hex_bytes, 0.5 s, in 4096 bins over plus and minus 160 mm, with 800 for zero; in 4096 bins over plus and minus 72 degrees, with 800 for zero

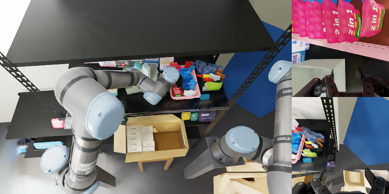R 601 650 509, -3 87 48, 99 -2 11, 87. L 71 927 611, -11 92 38, 18 40 -90, 51. Camera 967, -2 86 50, 100 2 0

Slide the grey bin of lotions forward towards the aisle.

800800800800800800011752A276F67038238E06AC
